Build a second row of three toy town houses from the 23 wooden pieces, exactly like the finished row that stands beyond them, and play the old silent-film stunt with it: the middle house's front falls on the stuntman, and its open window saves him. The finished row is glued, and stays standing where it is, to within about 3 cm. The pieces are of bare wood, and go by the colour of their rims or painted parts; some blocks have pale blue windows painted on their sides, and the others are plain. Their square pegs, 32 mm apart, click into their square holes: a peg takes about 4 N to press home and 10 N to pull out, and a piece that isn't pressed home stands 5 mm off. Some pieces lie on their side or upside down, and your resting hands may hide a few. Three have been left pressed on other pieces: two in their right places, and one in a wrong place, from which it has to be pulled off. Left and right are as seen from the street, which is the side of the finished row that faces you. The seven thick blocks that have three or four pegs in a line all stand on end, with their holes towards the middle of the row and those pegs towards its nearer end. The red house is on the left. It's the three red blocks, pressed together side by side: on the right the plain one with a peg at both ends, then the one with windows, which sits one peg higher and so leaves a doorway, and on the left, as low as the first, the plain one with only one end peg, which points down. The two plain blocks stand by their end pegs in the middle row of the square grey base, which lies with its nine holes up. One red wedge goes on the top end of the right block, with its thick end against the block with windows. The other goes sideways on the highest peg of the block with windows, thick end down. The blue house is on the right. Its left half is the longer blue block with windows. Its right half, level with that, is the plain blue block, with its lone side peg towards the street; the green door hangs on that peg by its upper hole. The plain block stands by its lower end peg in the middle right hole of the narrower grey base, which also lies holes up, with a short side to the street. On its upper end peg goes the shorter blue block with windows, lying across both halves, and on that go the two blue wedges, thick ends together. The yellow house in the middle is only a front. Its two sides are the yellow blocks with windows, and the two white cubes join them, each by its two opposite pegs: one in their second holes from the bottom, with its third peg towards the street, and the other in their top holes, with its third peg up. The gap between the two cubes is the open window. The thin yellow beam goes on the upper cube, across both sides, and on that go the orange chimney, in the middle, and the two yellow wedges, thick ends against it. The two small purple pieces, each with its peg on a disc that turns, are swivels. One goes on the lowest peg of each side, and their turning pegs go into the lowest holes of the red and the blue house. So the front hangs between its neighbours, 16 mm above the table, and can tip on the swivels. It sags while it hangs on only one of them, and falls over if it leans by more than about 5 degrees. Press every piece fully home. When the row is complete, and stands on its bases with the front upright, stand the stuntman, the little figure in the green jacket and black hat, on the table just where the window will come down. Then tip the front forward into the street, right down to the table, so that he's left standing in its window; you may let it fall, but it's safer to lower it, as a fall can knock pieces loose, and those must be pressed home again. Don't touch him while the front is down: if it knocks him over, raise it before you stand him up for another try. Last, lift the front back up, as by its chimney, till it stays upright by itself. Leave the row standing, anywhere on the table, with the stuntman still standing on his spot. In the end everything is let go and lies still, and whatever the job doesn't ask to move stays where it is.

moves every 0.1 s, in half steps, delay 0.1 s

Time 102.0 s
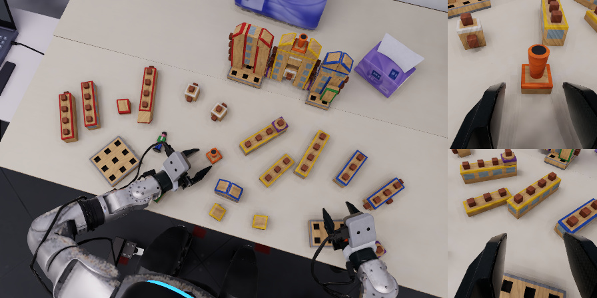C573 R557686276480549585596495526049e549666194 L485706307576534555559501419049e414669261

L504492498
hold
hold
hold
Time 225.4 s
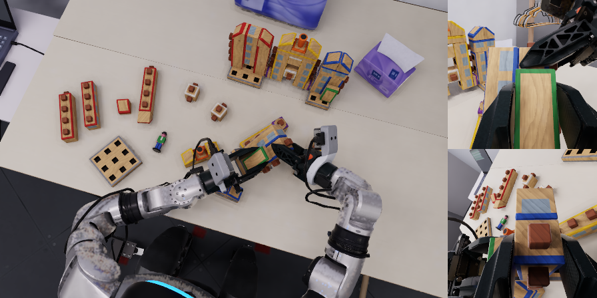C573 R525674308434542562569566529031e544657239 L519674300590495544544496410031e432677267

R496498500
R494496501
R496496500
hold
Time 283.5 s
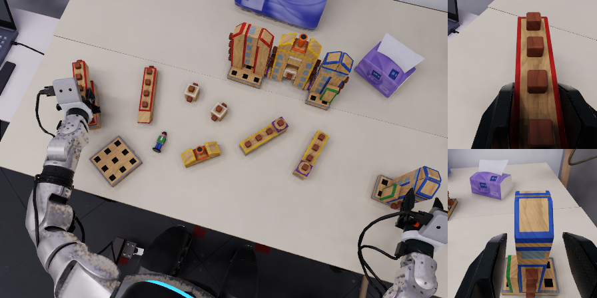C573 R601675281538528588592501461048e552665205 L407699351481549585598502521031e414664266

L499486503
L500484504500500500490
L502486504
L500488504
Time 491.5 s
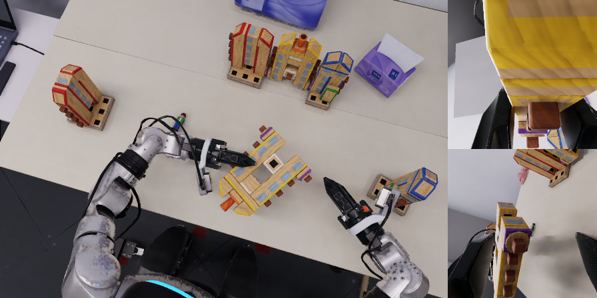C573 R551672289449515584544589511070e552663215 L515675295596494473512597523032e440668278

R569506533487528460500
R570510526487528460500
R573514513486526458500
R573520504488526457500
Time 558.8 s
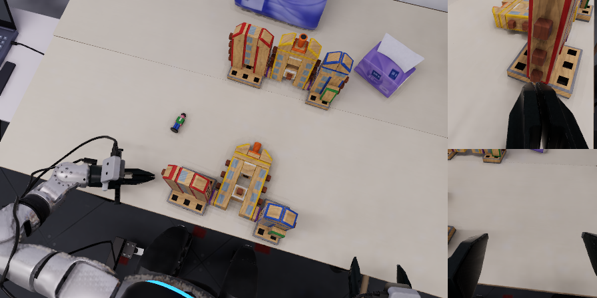C573 R573678247516544588598500482081e539647168 L456698293593536508509500400002e402651255

L524500472502466495500
L531504463503464496500
L539510448503466496500
L545514438503470496500
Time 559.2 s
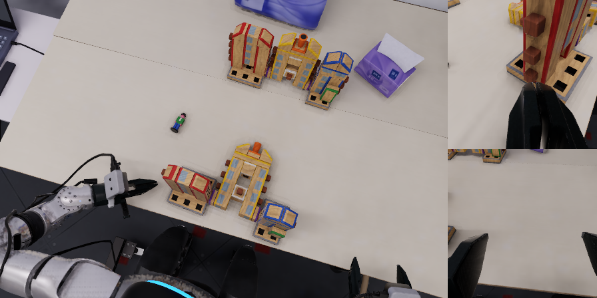C573 R573678247516544588598500482081e539647168 L459699289589536530532500405002e400648251

L539514443501478497500
L536518442497482504500
L534520446496486506500
L533520444494488505500
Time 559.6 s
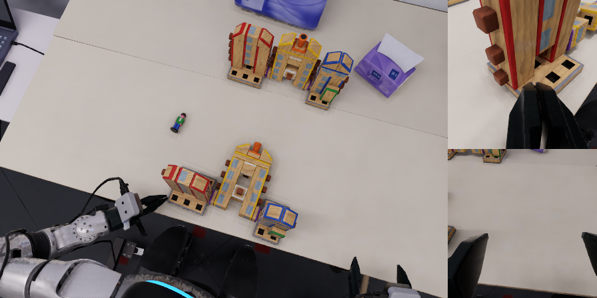C573 R573678247516544588598500482081e539647168 L465702281583535544546502411002e399651246

L527516451495490504500
L522512458495494503500
L516514470495496503500
L514518478495496503500
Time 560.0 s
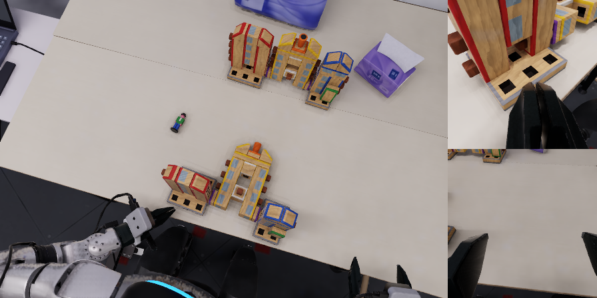C573 R573678247516544588598500482081e539647168 L468705275578539549552503415002e399655242

L514518482494496501500
L514516482496496500500
L512516483496496502500
L510518484495496503500
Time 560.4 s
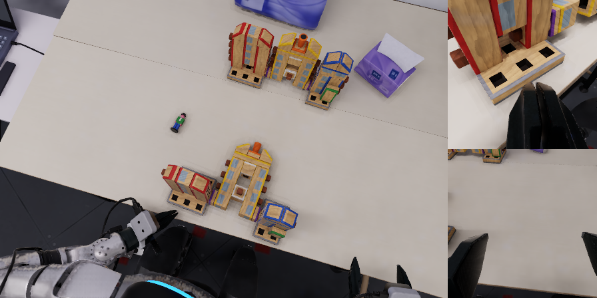C573 R573678247516544588598500482081e539647168 L469708274575541551555502417002e400658240

L511514486
L509508487
L506504486
L506502486
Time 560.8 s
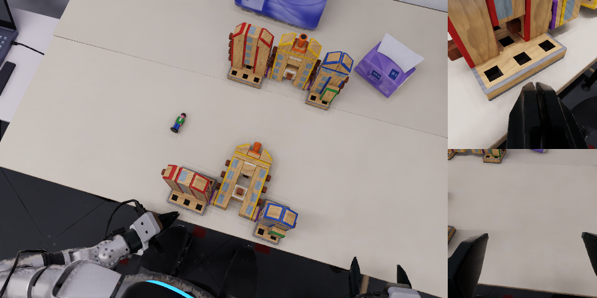C573 R573678247516544588598500482081e539647168 L470710273574543552557503418002e400660239

L507500488
L510498488
L506498490
L505498493
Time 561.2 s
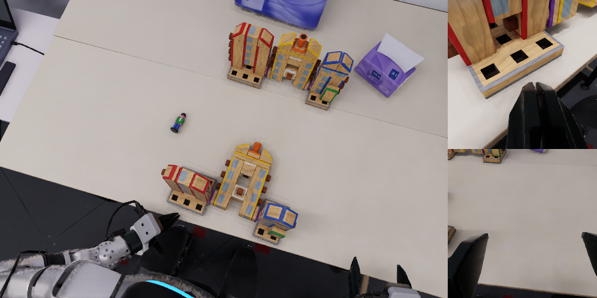C573 R573678247516544588598500482081e539647168 L470710272574543552557502418002e401660239

L503498496
L504498498
hold
hold
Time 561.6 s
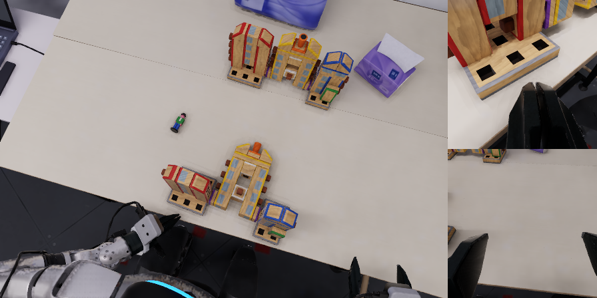C573 R573678247516544588598500482081e539647168 L471710272575543551556501417002e401660239

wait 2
L502504508
L504510513
L504514518
L501516520
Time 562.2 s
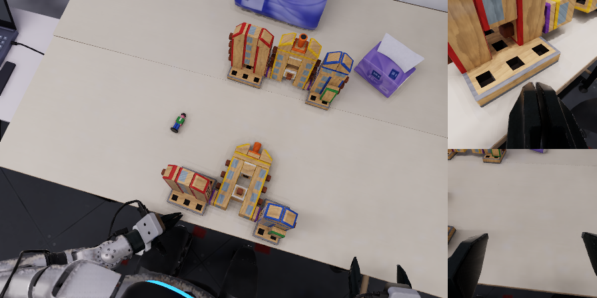C573 R573678247516544588598500482081e539647168 L472710273575541551556502417002e401661240

L502512532
L505508547
L506506553496500502500
L504504558
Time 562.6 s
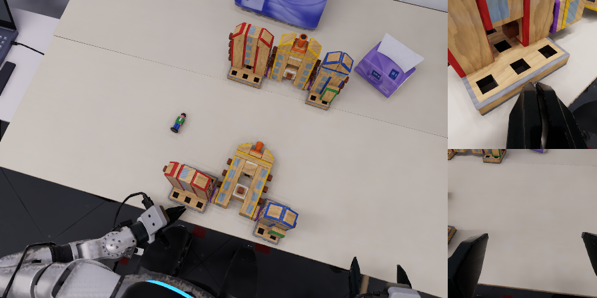C573 R573678247516544588598500482081e539647168 L474712278576542549554501416002e403663242

L506502557498500501500
L508502558
L510502557500500500500
L511500555
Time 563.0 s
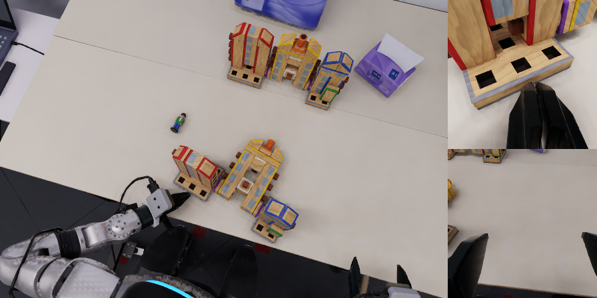C573 R573678247516544588598500482081e539647168 L476712286577543547552500415002e405665247

L511500555500500500500
L513498554
L516498555500498500500
L517498554500500500500
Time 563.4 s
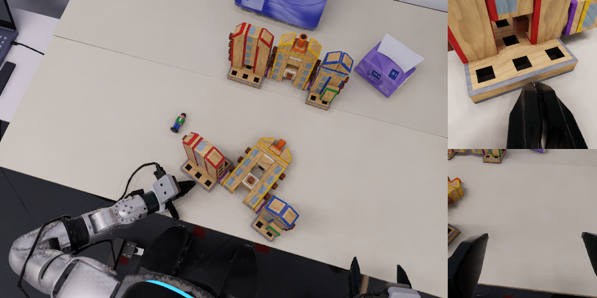C573 R573678247516544588598500482081e539647168 L480712293578543545550500413002e408668252

L519498553
L521498552
L524498549500500500500
L526496548
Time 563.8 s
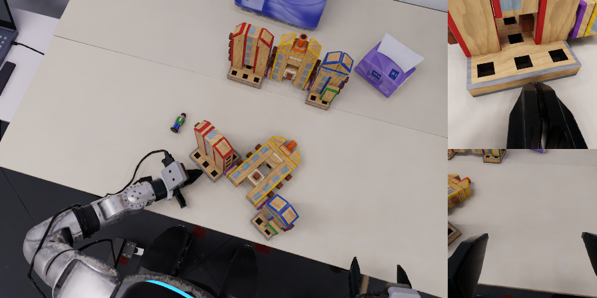C573 R573678247516544588598500482081e539647168 L484713301579543544549501413002e412671257

L526496548499500498500
L527496547499500498500
L529494546
L531494545501500497500
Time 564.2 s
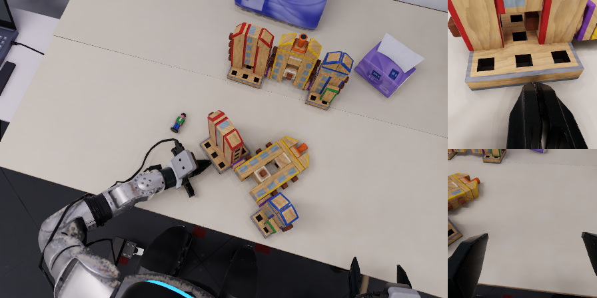C573 R573678247516544588598500482081e539647168 L489713307580544542546501411002e418673262

L532494542
L534494541502502499500
L535494539
L534494537500502500500
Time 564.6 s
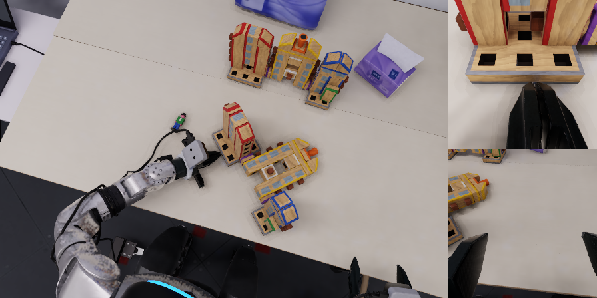C573 R573678247516544588598500482081e539647168 L496713312581543540545500411002e424674266

L535494534
L536494533502502499500
L538494533
L540494532502502499500
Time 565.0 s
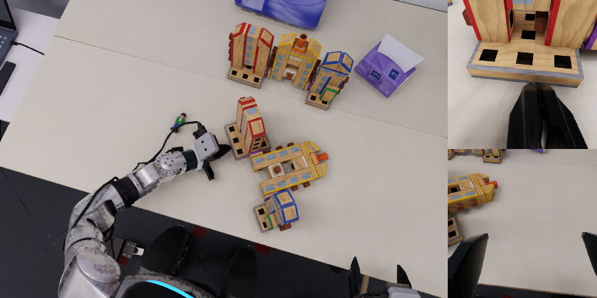C573 R573678247516544588598500482081e539647168 L503713316582543539543500410002e431675270

L517490521
L493484512
L467470505
L453458503
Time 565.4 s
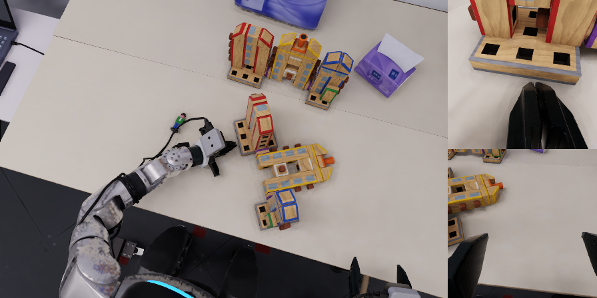C573 R573678247516544588598500482081e539647168 L504713318582544537541501409002e434674271

L470460506
L495466509501498493500
L504476513501498493500
L503480514500496496500
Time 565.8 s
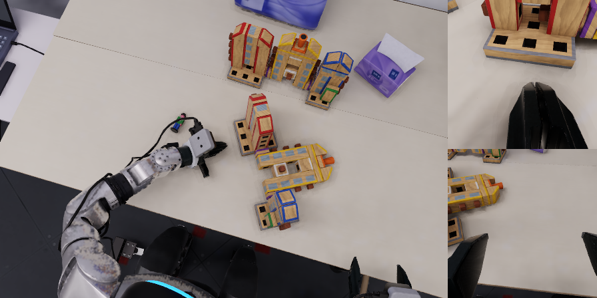C573 R573678247516544588598500482081e539647168 L499710317582545537541501409002e428673270

L501480515502496495500
L501480515502496495500
L502484513
L503488510
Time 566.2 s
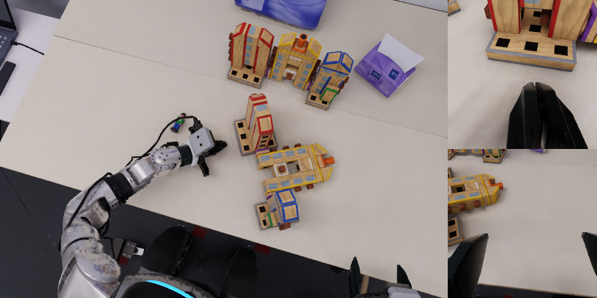C573 R573678247516544588598500482081e539647168 L499709317582544537541500409002e428672271

L501494506
L499498503
hold
hold
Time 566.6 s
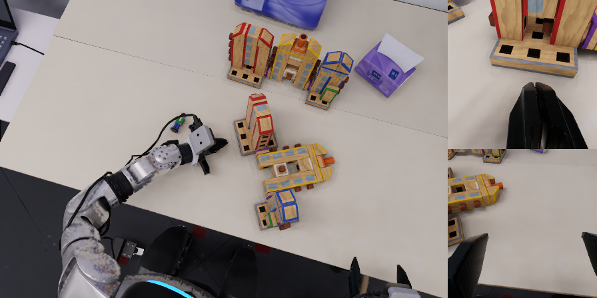C573 R573678247516544588598500482081e539647168 L499708318582543538542500409002e428672271

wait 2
L496490491499502503500
L491478482498504505500
L516470463495510509530
L542470450493512512530
L540480458494510510517
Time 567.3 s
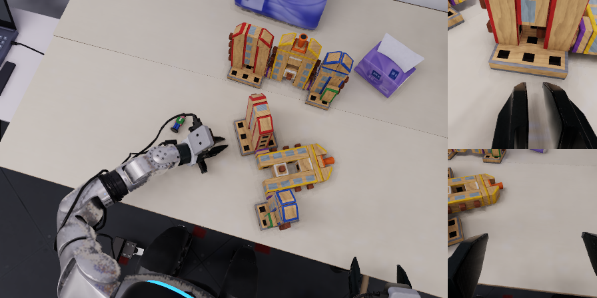C573 R573678247516544588598500482081e539647168 L500704316582545536539501408022e426670272

L541484456495510512500
L548482452495510512500
L552478452495512512500
L550482451495510513500
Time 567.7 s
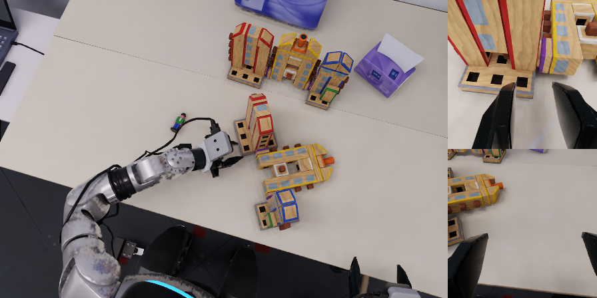C573 R573678247516544588598500482081e539647168 L508699309581551530534501406031e430668275

L544484454495510513500
L542486457495510512500
L531490467496508511500
L528498475497506508500
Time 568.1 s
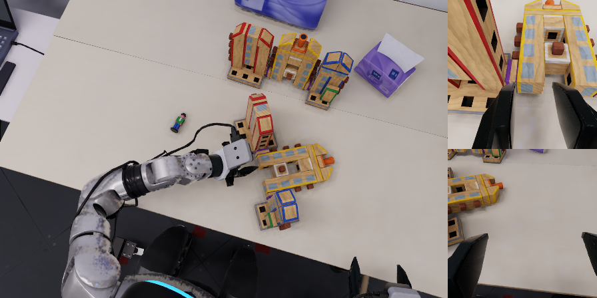C573 R573678247516544588598500482081e539647168 L517695302579556524529501404031e438667278

L524504481497504508500
L523506489498504505500
L519506493498502505500
L517504494498502505500
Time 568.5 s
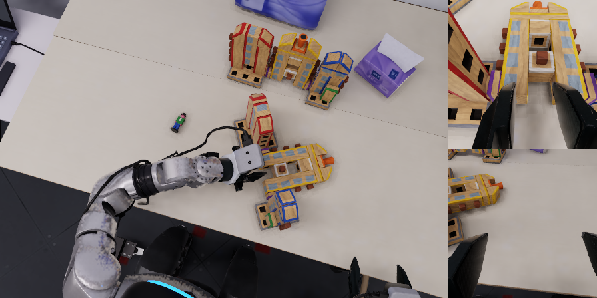C573 R573678247516544588598500482081e539647168 L521695299578559521526501403031e443667279

L516504492
L516504492500504504500
L516504492
L512502497
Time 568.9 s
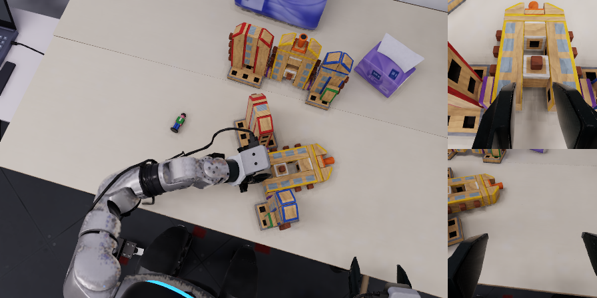C573 R573678247516544588598500482082e539647168 L524695298577561520525500403031e445667280

L505502497
hold
hold
hold
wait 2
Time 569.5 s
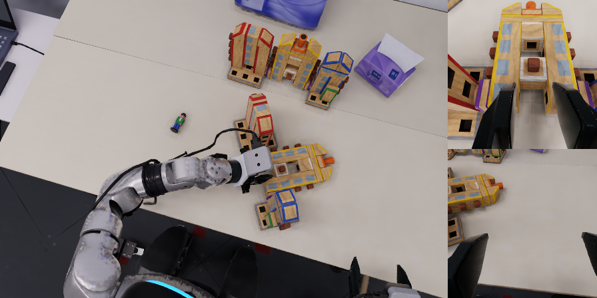C573 R573678247516544588598500482082e539647168 L525695297577561519524500403031e447666280

hold
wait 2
L513512505
L525522506501502502500
L524520508
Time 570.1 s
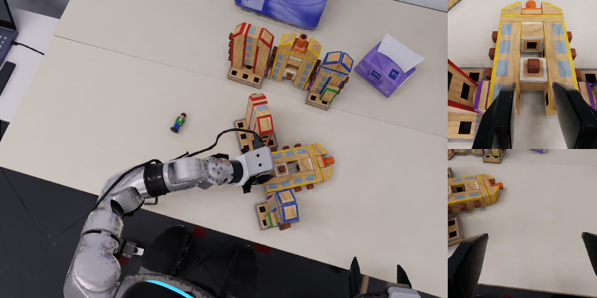C573 R573678247516544588598500482082e539647168 L526696297576562519524501403031e448666280

L519518511
L517516507
L516514506
L514512506
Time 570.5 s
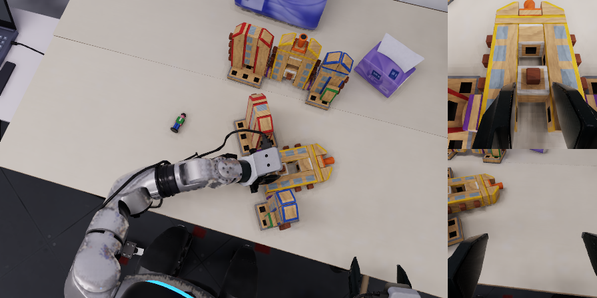C573 R573678247516544588598500482082e539647168 L530700298576562519523501403031e452667279

L511508504
L511506504
L511508504
L513508505
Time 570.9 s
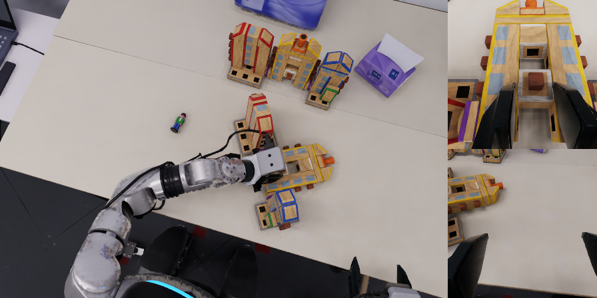C573 R573678247516544588598500482082e539647168 L532701299576562519523501403031e454667279

L508506503
L504502503500500500469
L502500499500500500469
L500500500500500500483
